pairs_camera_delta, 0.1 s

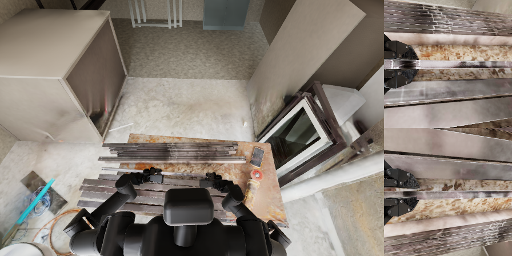R 105 326 1268, -32 6 95, 7 -99 8, 17. L -219 306 1275, 37 10 92, -6 99 -9, 17. Camera 1231, 2 -62 -79

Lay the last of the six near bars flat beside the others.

R: position x=-1 y=+2 z=-1 rotation rx=-0.4 ry=-0.3 rz=+0.3 grip=+15 | L: position x=-1 y=+2 z=+1 grip=+15
